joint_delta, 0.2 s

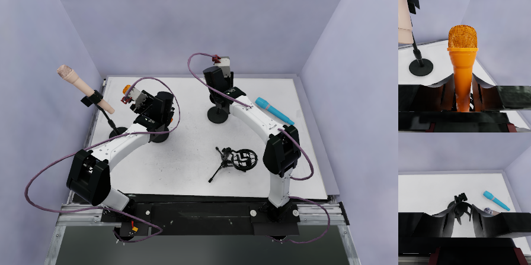R joints 34 113 103 -25 43 14, 493 -103 251, 88 -22 -41, -17 -97 17, 39. L joints -30 86 63 -5 -69 -56, 409 240 253, 74 65 -17, 64 -61 47, 34. Camera -156 9 966, 50 0 -87, 0 -100 0

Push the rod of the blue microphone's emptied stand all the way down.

R502509474476480505461 L497507494490504476466
